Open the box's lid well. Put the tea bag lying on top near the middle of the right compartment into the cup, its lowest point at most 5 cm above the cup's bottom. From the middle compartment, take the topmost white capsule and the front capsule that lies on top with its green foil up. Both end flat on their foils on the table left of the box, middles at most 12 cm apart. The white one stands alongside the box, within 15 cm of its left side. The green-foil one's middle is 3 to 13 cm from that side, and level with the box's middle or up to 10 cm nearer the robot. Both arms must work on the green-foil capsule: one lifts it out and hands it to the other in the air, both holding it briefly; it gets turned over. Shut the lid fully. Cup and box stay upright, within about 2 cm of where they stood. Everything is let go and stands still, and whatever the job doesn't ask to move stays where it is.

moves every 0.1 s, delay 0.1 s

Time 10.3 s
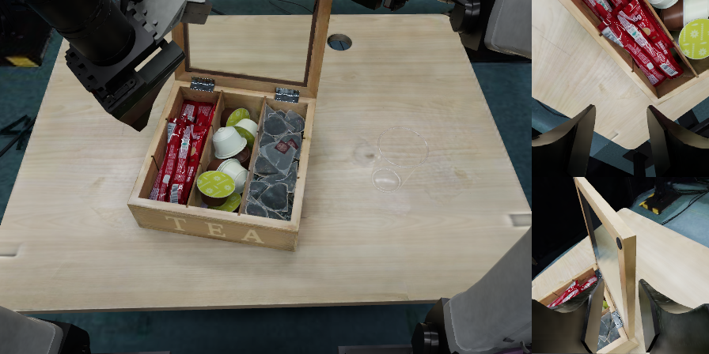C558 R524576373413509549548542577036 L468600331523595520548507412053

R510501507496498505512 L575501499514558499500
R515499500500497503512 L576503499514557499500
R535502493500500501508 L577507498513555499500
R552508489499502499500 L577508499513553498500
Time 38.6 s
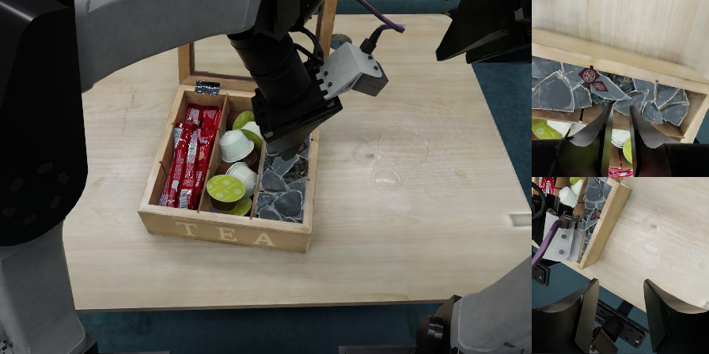C558 R553575337446579529583543536047 L512617328539592492511487401017

L489492502505503504514
L478484503510506508508
L465483510512509514514
L455485513512511519508
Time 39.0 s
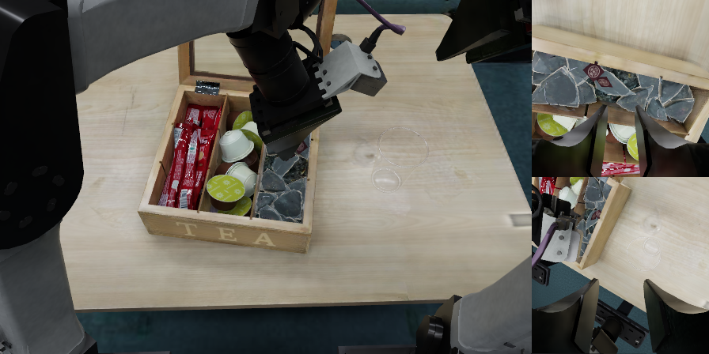C558 R553575337446579529583543536047 L509614330535594497508494400029

L451493517509512522518
L450495521508512524512
L459499519505510521515
L467506516501508518508
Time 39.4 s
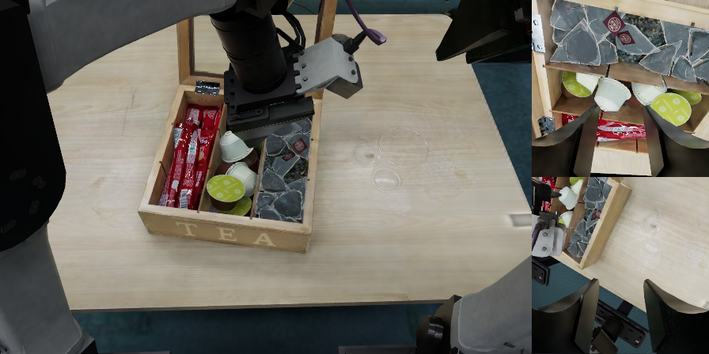C558 R553575337446579529583543536047 L497611336519598505499506400049

L477520510495506515505
L483530505492504513500
L489525501492503510500
L492515499495502508500
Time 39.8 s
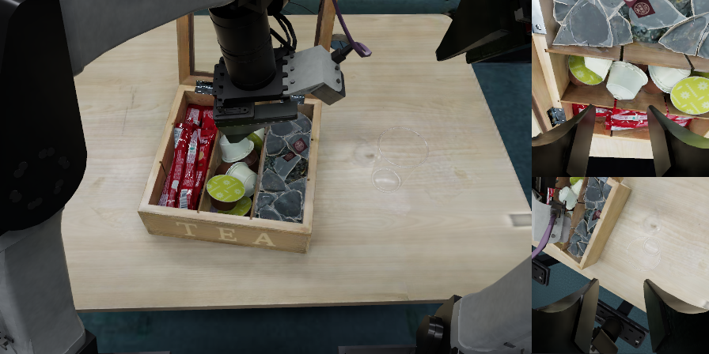C558 R553575337446579529583543536047 L493617338509600502495502400054

L493506499496502506500
L493503499497502505500
L494504499497502504500
L494505499497501504500
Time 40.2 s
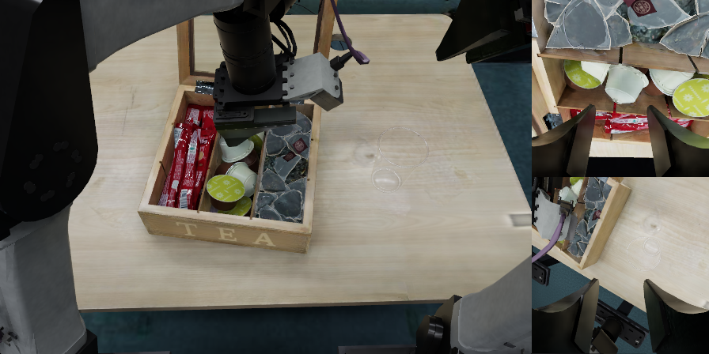C558 R553575337446579529583543536047 L492617338508600501494501400054

L495505499497501504500
L496503499498500503500
L497501499
L498500499
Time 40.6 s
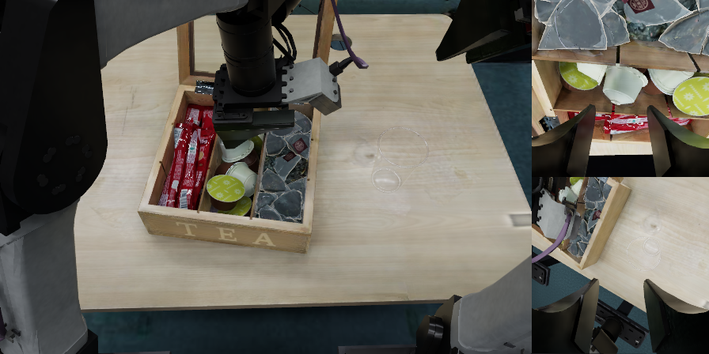C558 R553575337446579529583543536047 L491619338505600498494499400054

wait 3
L500502500499500500500
L500506500498500501500
L500507501
L500509501498500501500
L500509500498500501500
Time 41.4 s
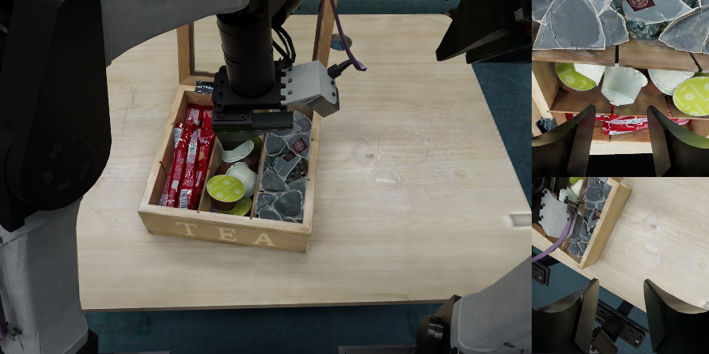C558 R553575337446579529583543536047 L491620338504600497494497400054

L500507500
L501508500498500501500
L501510501497500501500
L501509501
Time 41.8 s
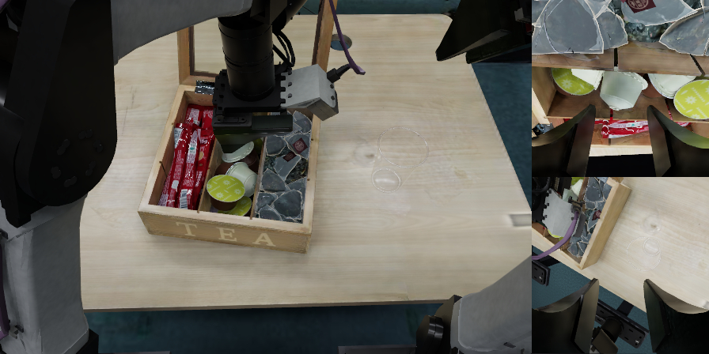C558 R553575337446579529583543536047 L491622338503600495494495400054

L500509500498500501500
L500508499498500501500
L500506500
L500509499498501502500
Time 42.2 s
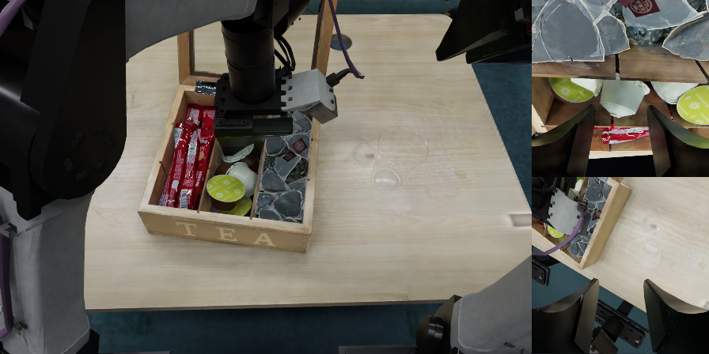C558 R553575337446579529583543536047 L491624338502600493494493400054

L500510500497500502500
L501508500
L501505500
L500502499
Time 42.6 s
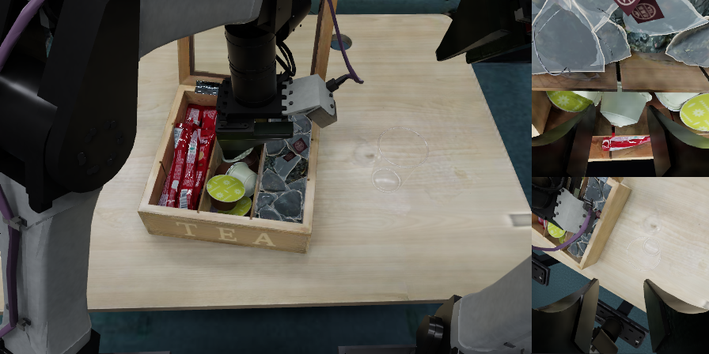C558 R553575337446579529583543536047 L491626338500600491494491401054

L500501499500500500495
L500501499499500500495
L500501498499500500492
L500501499499500500492
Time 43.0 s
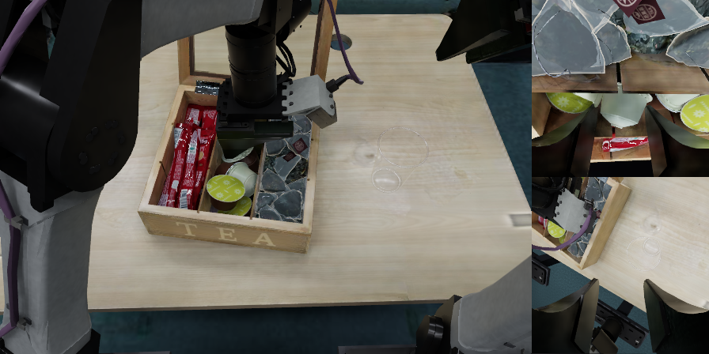C558 R553575337446579529583543536047 L491626338500600491494491401048

L500501499500500500492
L501501500500500500492
L501501501500500500492
L501501501500500500495
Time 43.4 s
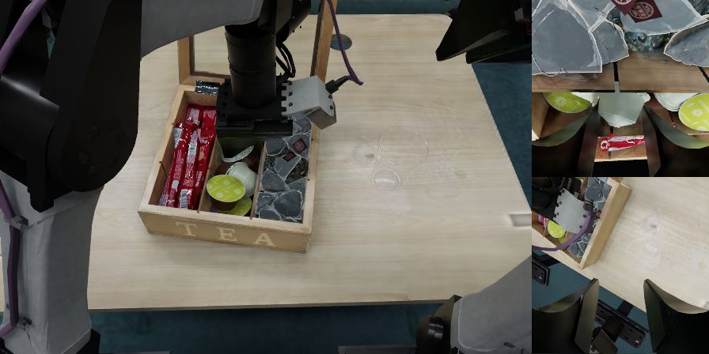C558 R553575337446579529583543536047 L490626337500600490494490401043

L501501501500500500495
L501501501500500500506
hold
hold
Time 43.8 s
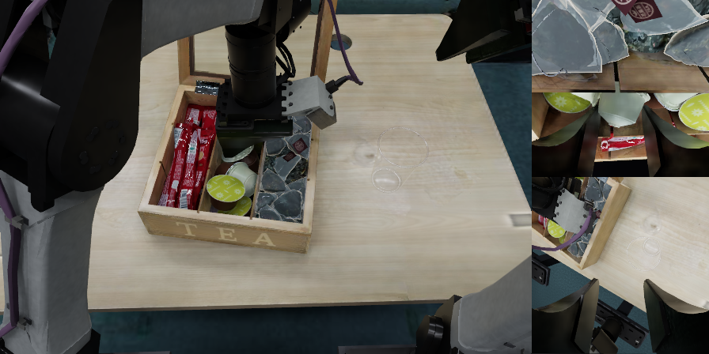C558 R553575337446579529583543536047 L490626337500600490494490401043

hold
L501486501505500497500
L502470501509501495500
L499457501513498494500
L497444501516495492500
L476446499515476497500
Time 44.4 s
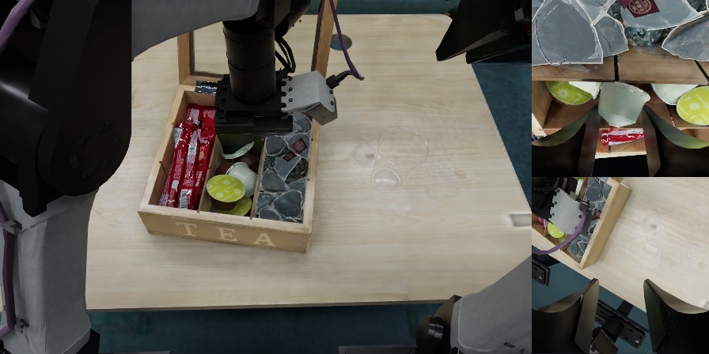C558 R553575337446579529583543536047 L490622338502600494494494400043

L457458496511458502500
L438473494507443506500
L429481490504437507500
R491509505497511494495 L429487490503436508500
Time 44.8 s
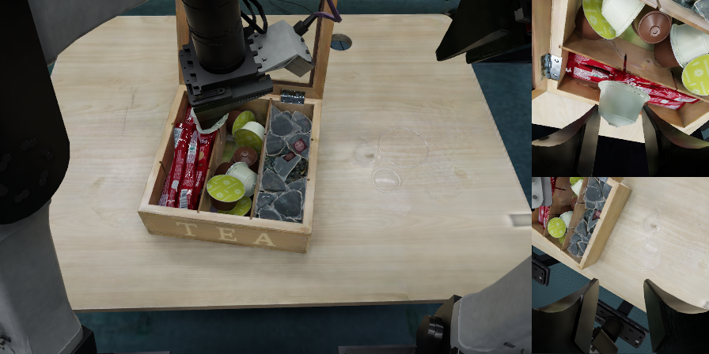C558 R553575337446579529583543536047 L476611340499600506538506408043

R483518509493521489495 L432490491503436509500
R472523508493525486494 L435499495502437510500
R470517510498527486500 L437507497500438511500
R471514511503529487500 L448521503497448511500
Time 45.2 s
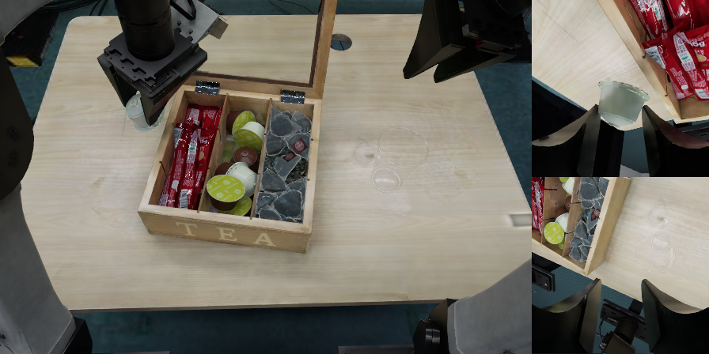C558 R543584336457587525590538521041 L455611340487599503584512448043

R472514512506531489500 L458532509494457511500
R470515514509532492500 L475541512491472509500
R470514515512533494500 L487544514490482507500
R469512517515534497494 L495540508490490505500
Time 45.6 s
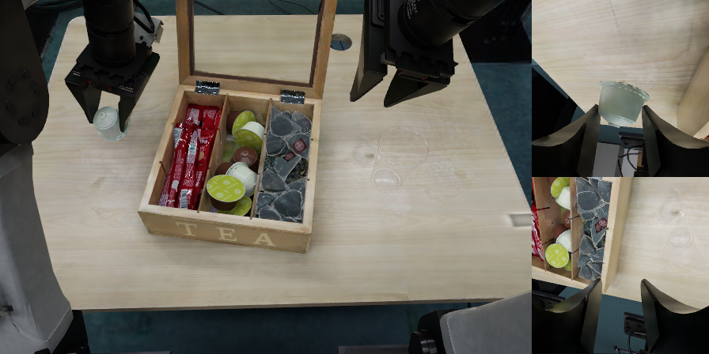C558 R530593334472591530596530501041 L445625345480597487596517478043

R468509519517534500494 L497535502490494504500
R467509518519533502494 L498521497493496503500
R466509517520532504500 L499510497495497503500
R471511512517526504500 L499503496497498502500
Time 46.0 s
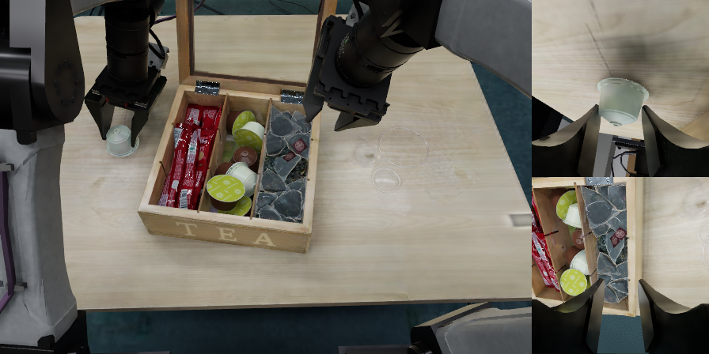C558 R517601332482589541594527481034 L444635346478595478596517479042

R476512510514521504500 L499503495498498502500
R487512512510515501500 L499503495498498502523
R493513512506511499500 L499503495499498502523
R498516514503508497500 L499498496500498501516
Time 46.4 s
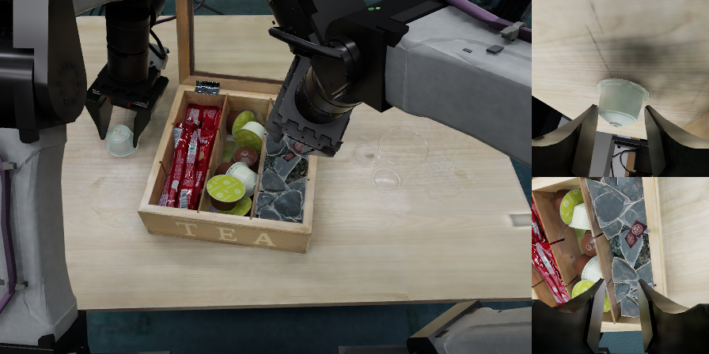C558 R511608331487587547591529471034 L444636346478595477596517480063

R500522512500506495500 L499491496501499501500
R502516510501505495500 L499476497506498501500
R502507509503504497500 L500460497511498500500
R502500509505503498500 L503450499524482492500
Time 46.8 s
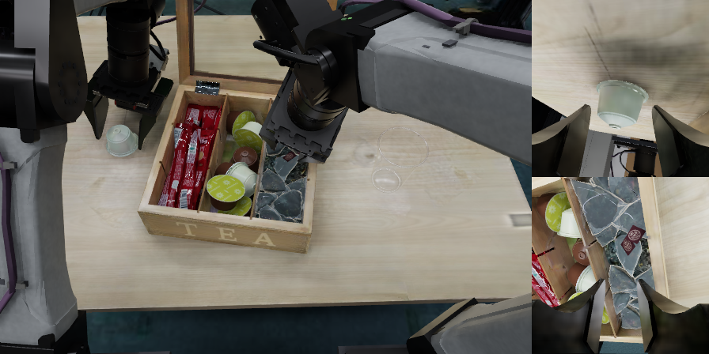C558 R510614331491590542591525467034 L444635345478595477596517480064

R501499509505503498500 L507444503536467484500
R502499509505503498500 L505446500542455475500
R502499509505503498500 L504451499544449470500
R501499508504502498500 L504456496543450467500
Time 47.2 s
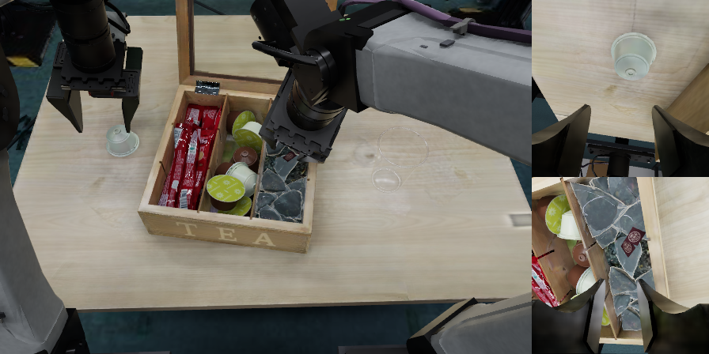C558 R510613332492589544591525467034 L442620340495600504598504520064

R501500505503502499500 L505455496544452465500
R501501503 L505452497546457465500
L503448498548460466500
L503445497550465468500
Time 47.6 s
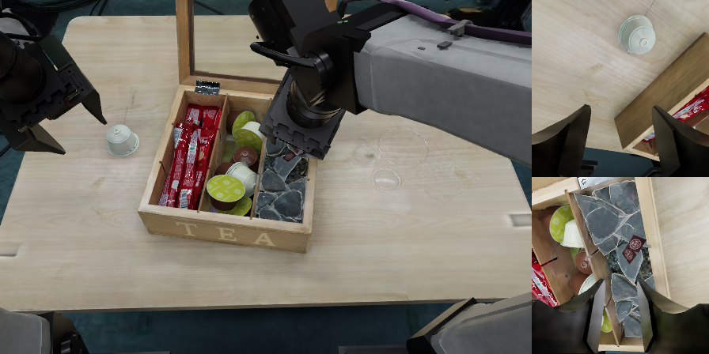C558 R511613334493588547591525466034 L440610331510591541573465559064

L502444495551468469500
L499452489548473476500
L495459483545477483500
L498467492534487490500
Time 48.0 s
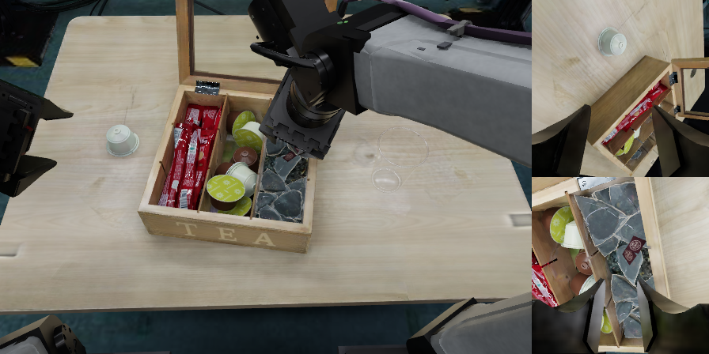C558 R511613334493588547591525466034 L437602324504565576537428559064

L502472502524496495500
L506475511517503498500
L506482510512504499500
L505485508511504500500
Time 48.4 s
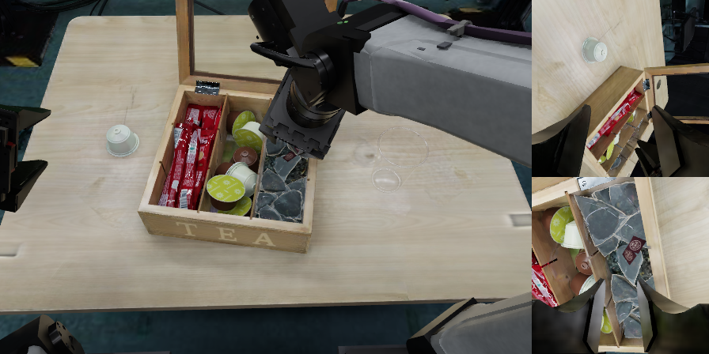C558 R511613334493588547591525466034 L436598323501554584530420552064

L505487507510503501500
L503488506509503501500
L501489505507502502500
L499489504506501503500
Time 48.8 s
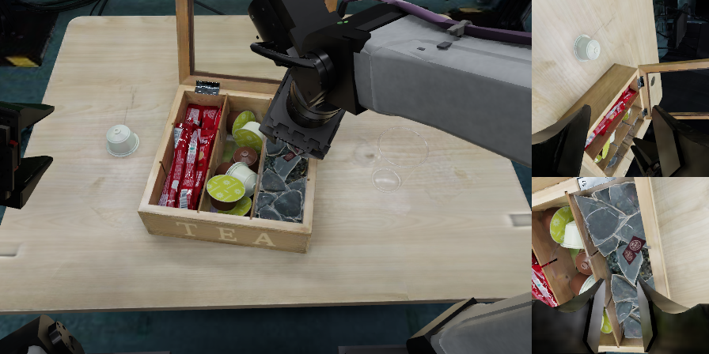C558 R511613334493588547591525466034 L438596324505550587529416546064

L499493502503500503500
L499497501
hold
L499502499
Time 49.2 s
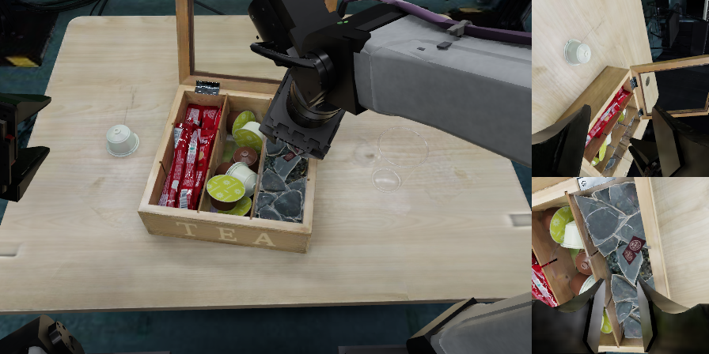C558 R511613334493588547591525466034 L437594325504547588531415543064

L499502499
L499502499
L499502499
L499502499
L499501499
L499502499
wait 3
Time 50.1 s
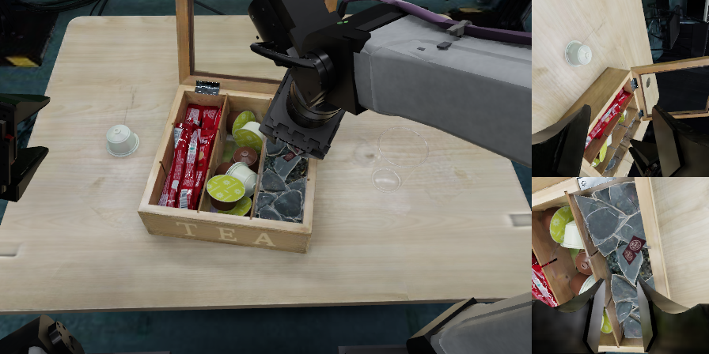C558 R511613334493588547591525466034 L437594325503547588532416544064

hold
R500504499499499499500
R501508498497500498500
R502511497496500497495
R503512497496500497495
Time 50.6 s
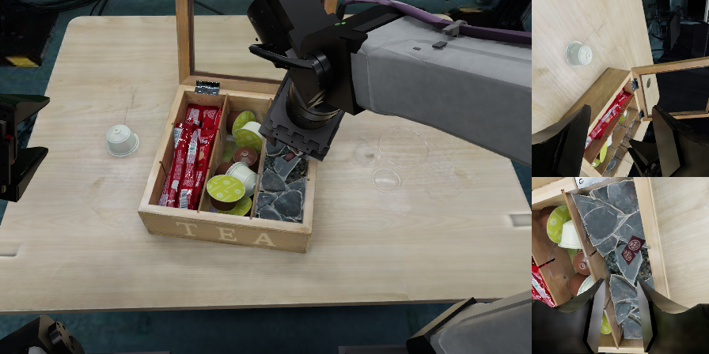C558 R511615334494589545591523465032 L437594325503547588531416544064

R503512497496500497495
R504512497496500497500
R503509498497500498500
R502504498
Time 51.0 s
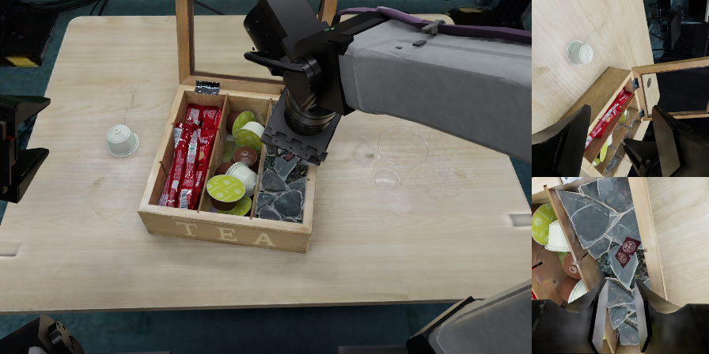C558 R511619333497591541591520464028 L437595324503548588531416544064

hold
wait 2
R501502500
R501504500498500499500
R501507500
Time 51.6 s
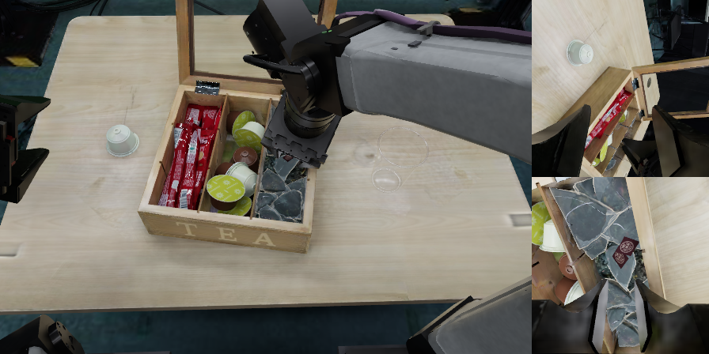C558 R511620333497591541591519464028 L437595324503548588531416544064

R501508500497500498500
R501507501498500498500
R501507502498500498500
R500506502
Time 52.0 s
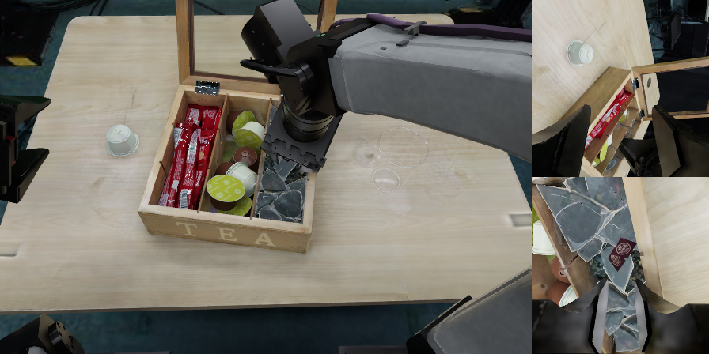C558 R512623332499593538592516464028 L437595324503548588531416544064

R500505503498500499500
R500505504
R501506504498501498500
R502505504498501497500
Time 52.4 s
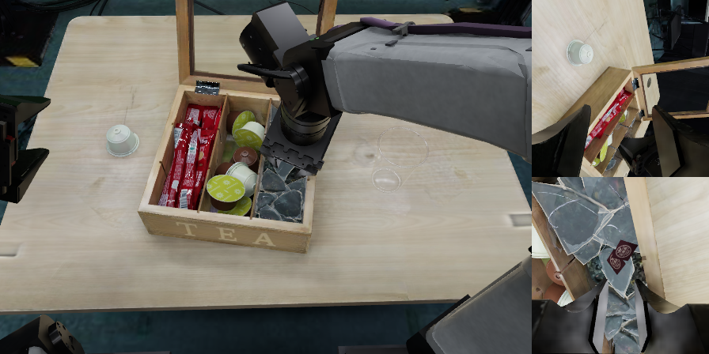C558 R511625332498593536592515464027 L437595324503548588531416544064

R503505504498501497500
R500500500500500500500
R500500500
hold
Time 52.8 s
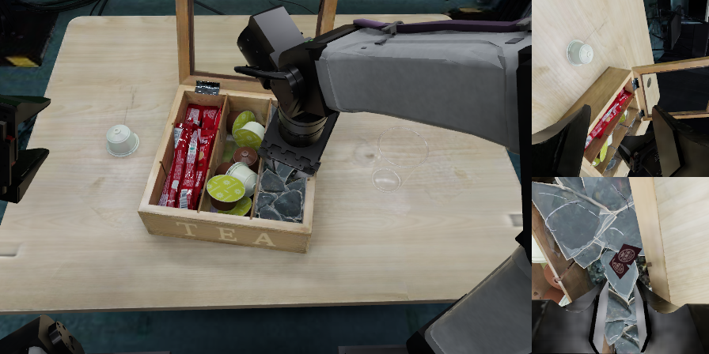C558 R510627332498594534592515464027 L437595324503548588531416544064

hold
R502498501
R502497502
R502497503501501500500
R503497505
R503497507501502500500
R503497508
R503498508
R503499508500502499500
R503499508
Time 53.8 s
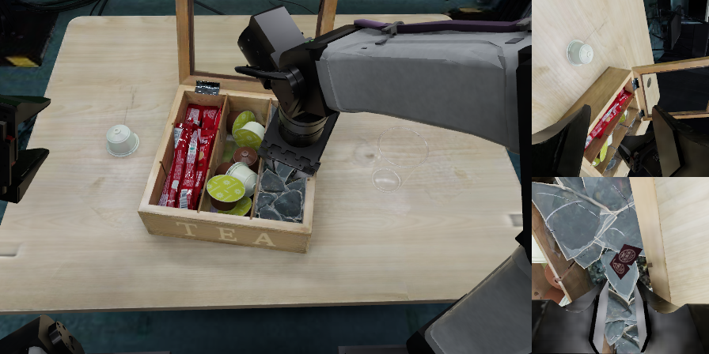C558 R510627332498594534592515464027 L437595324503548588531416544064

R504499508
R504498507
R504497507
R504497507
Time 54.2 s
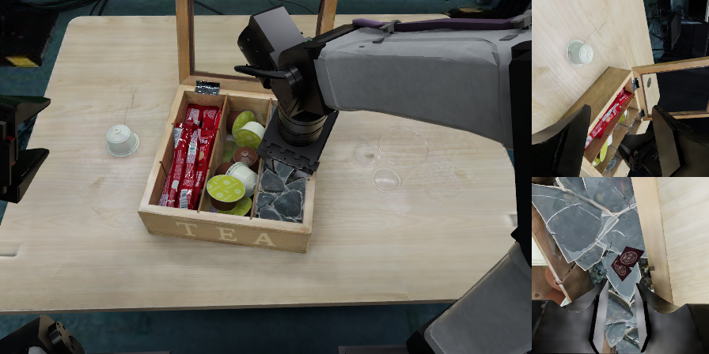C558 R510627333498594534592515463027 L437595324503548588531416544064

R504498505
R503498502
R502499501
R502499500
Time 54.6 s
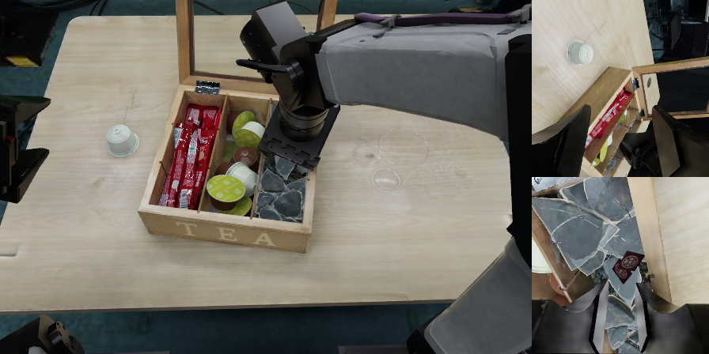C558 R511627335498594534591516462027 L437595324503548588531416544064

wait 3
R502500500
R502501500
R502501500500500500495
R502501500500500500495
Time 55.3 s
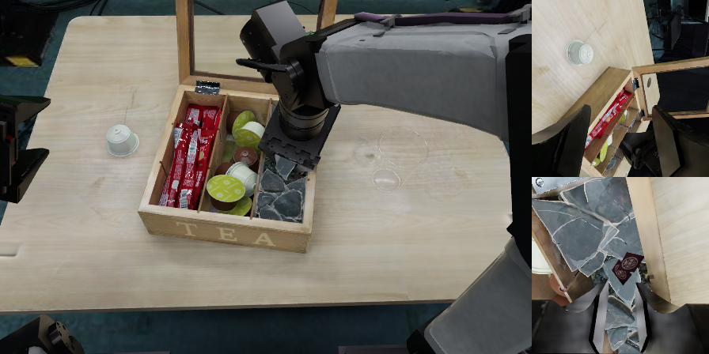C558 R511627335499594535591515462026 L437595324503548588531416544064

R501501499500500500490
R500501499500500501490
R499501498499499501490
R499501498499499501491
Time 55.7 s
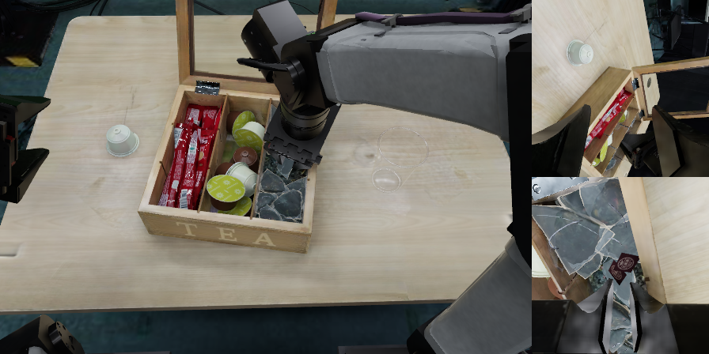C558 R512627335500594535591514461015 L437595324503548588531416544064

R498501498499499501492
R498501498499499501493
R498501498499499501493
R498501498499499501495
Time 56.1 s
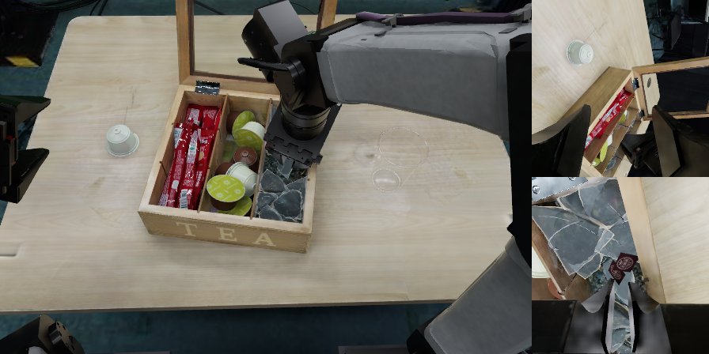C558 R512627335500594535591514461013 L437595324503548588531416544064

R498501498499499501505
R498501498
R498501498
R498501498
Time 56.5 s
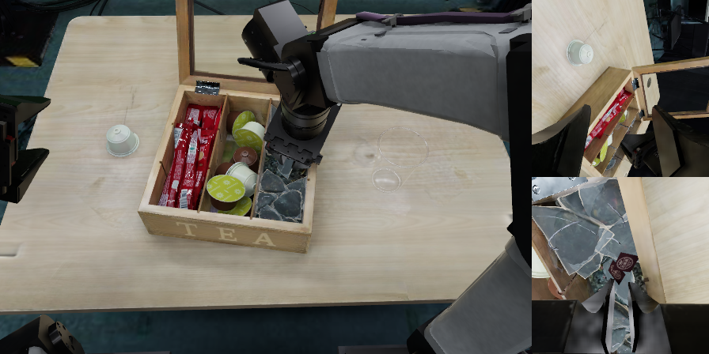C558 R512627335500594535591515462013 L437595324503548588531416544064

R499501498
R499501498
hold
hold
hold
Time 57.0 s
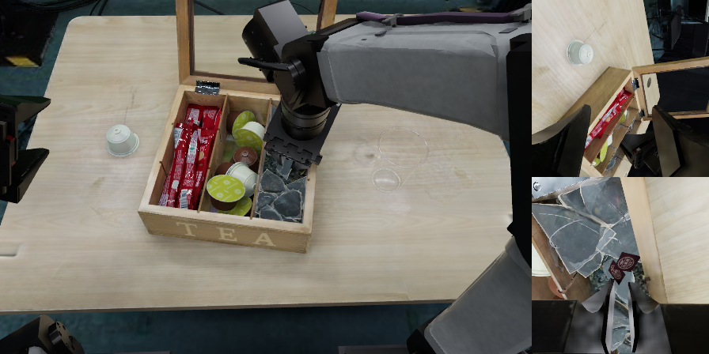C558 R511627335499594535591515462013 L437595324503548588531416544064

hold
R500500500
hold
R499499501501500500514
R499498501
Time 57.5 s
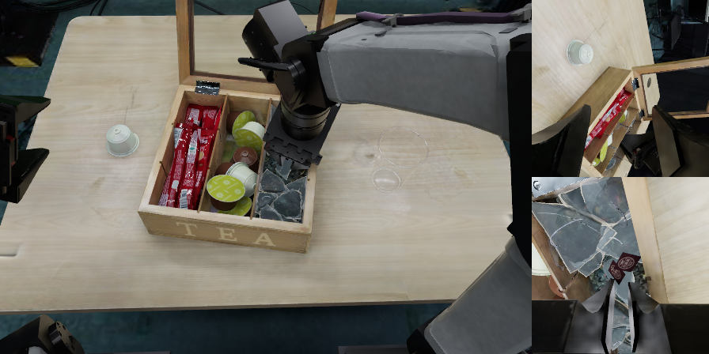C558 R511627335499594534591515462016 L437595324503548588531416544064

R499497501501500499509
R499497502
R500497502
R500497502
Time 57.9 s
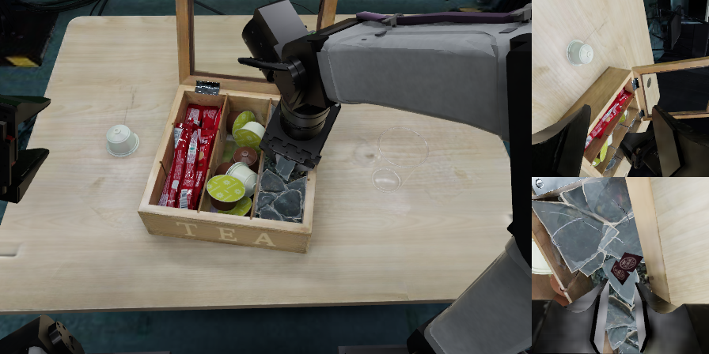C558 R511627335498594534591516462026 L437595324503548588531416544064

R500498502
R500500502
R501501503500500498500
R501502503
R501504503
R500505502499500497500
R500505502
R501504503
R502502503
R502502502
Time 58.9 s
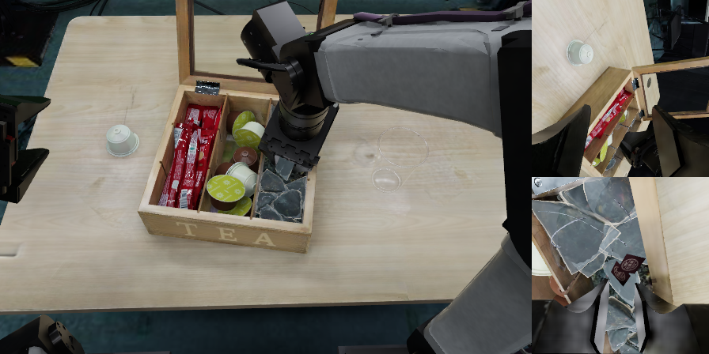C558 R510628335498594533591516463025 L437595324503548588531416544064

R502501502
R503500502
R503499502
R503499501
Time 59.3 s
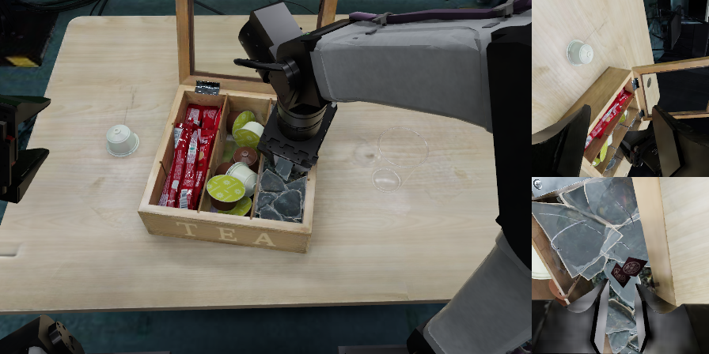C558 R510628335499594533592514463025 L437595324503548588531416544064

R503499501
R502499501
R502499501
hold
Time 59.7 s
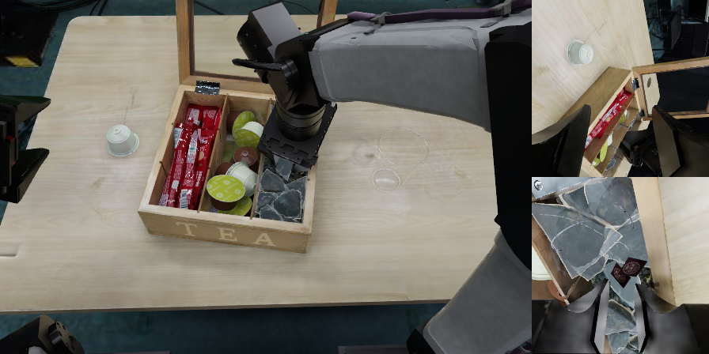C558 R510628335500594533592513463025 L437595324503548588531416544064

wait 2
R501501500
R502502500
R502502500500500500495
R502502500500500500495
R501502500500500501492
